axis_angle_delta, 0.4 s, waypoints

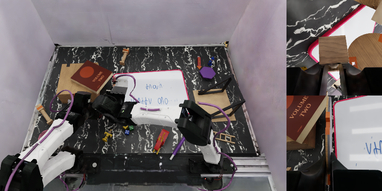R 290 144 154, 92 13 -38, 4 -97 -24, 5. L 254 204 93, 62 -12 -78, 77 -13 63, 19. Camera -168 12 930, 51 -1 -86, 0 -100 1

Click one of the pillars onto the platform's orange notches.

right position: 0.0 0.0 0.0; gripper: 0.0
left position: 0.6 -0.1 0.6; rotation: -0.26 -0.91 -0.33 1.1; gripper: 0.0
